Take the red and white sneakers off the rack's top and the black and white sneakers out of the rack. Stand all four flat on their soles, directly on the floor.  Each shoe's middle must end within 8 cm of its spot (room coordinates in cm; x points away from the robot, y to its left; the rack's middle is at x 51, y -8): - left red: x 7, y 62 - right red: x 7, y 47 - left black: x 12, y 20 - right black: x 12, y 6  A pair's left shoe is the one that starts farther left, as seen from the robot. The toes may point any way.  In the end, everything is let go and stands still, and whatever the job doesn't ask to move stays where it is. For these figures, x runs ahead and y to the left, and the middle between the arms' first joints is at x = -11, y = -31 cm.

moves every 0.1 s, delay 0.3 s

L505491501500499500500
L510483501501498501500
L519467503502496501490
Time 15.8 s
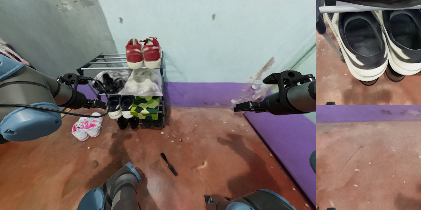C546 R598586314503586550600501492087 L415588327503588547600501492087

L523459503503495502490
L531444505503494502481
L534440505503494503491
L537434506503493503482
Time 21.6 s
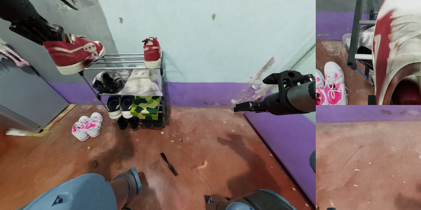C546 R598586314503586550600501492087 L406524339488588547599512503010

L432502462500504501490
L431506463500504501490
L431517464500503500490
L432523465500503501490
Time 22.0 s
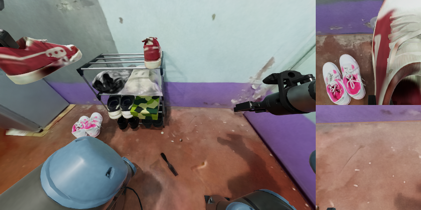C546 R598586314503586550600501492087 L382523325490588547599513498010

L435534468
L437540471500502500490
L442549475
L445553477500502500490
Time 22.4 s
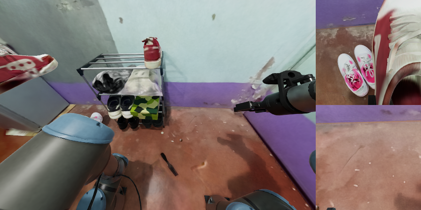C546 R598586314503586550600501492087 L357530311491587548599514494010

L449560480
L452561482
L454564484
L455564484
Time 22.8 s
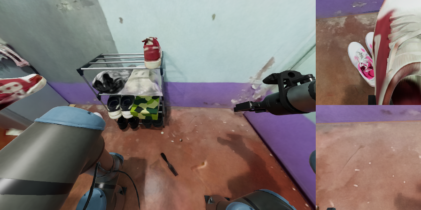C546 R598586314503586550600501492087 L336547302492588548599514492010

L454565484
L454565484
L454564484
L455564484
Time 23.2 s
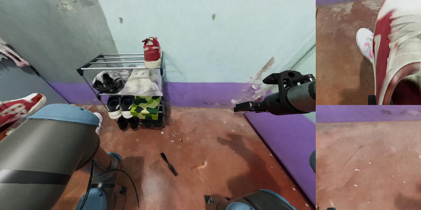C546 R598586314503586550600501492087 L319570296492588548599514491010

L454564484
L454565484
L454565484
L455565483
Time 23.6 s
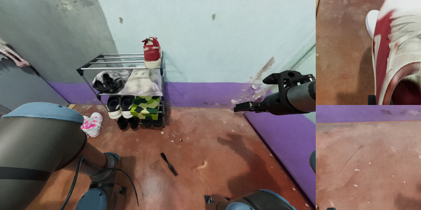C546 R598586314503586550600501492087 L302593290492588548599514491010

L455565484
L455565484
L455565485
L456565484
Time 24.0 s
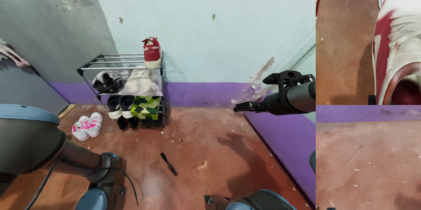C546 R598586314503586550600501492087 L285617284492588548599514491010

L461566487
L465566489
L474567493
L481568496
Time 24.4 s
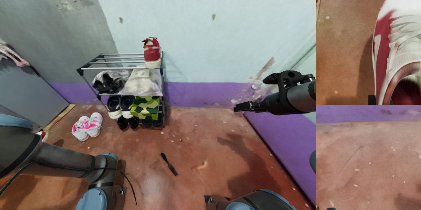C546 R598586314503586550600501492087 L269641278492588548599514491010

L489560499
L493551500
L497536501
L499528501
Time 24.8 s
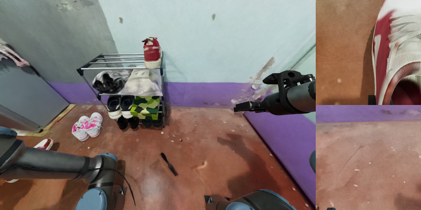C546 R598586314503586550600501492087 L259664276492588548599514491010

L501514501
L501507501
L501501501500500501530
L501501501500500501530
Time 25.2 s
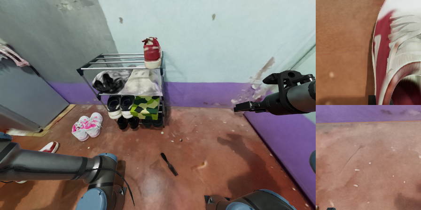C546 R598586314503586550600501492087 L258677276492588548599514491010

L501501500500500500530
L501499500500500500517
L500499500500500500505
hold
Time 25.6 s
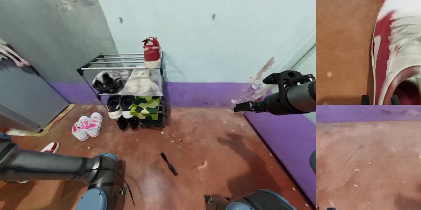C546 R598586314503586550600501492087 L258678276491588548599515491029

hold
hold
hold
hold
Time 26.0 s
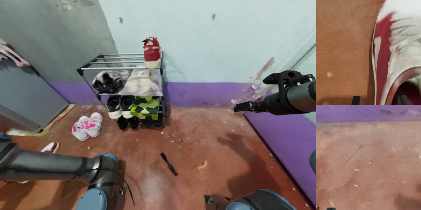C546 R598586314503586550600501492087 L258678276491588548599515491041

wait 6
L501491495
L502481489
L505463482
L507453479
L525446491501499500500
L541446505
L557447519502499499500
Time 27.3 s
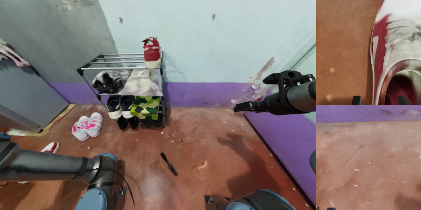C546 R598586314503586550600501492087 L260668271492588548599514491041

L559448523
L561450525502499499500
L561450525
L561450525502499499500
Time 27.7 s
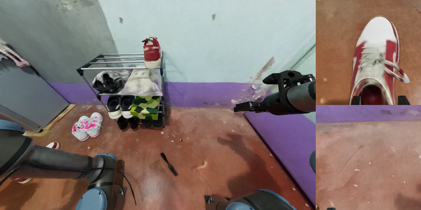C546 R598586314503586550600501492087 L277649275492587549599513493041

L561450526502499499500
L561450525
L561450525501499499500
L561450525501499499500
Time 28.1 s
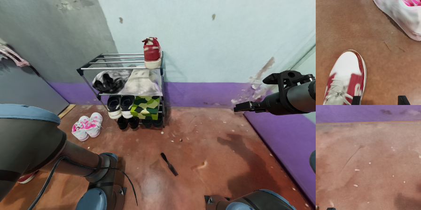C546 R598586314503586550600501492087 L296633283492586551599513494041

L561451526502498498500
L561450525
L561450525502499499500
L561449525
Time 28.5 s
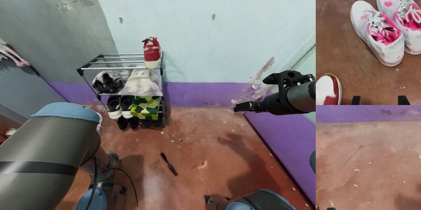C546 R598586314503586550600501492087 L318614292493585552599511496041

L561450526502499499500
L561449525
L561450525502499499500
L561450525501499499500
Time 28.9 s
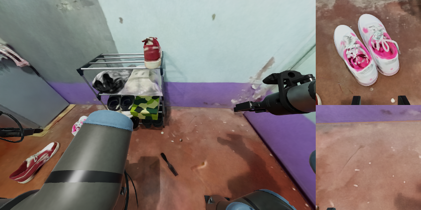C546 R598586314503586550600501492087 L341596302493584554599510497041

L561451525502499499500
L561450525501499499500
L561450524502499499500
L561450525
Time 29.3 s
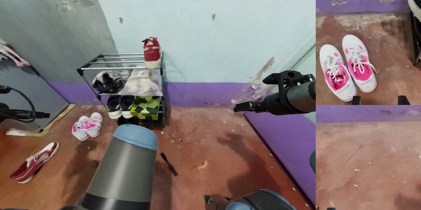C546 R598586314503586550600501492087 L363578311494583555600508499041

L560451524502499499500
L560451525501499499500
L560451524501498499500
L562454525501499499500
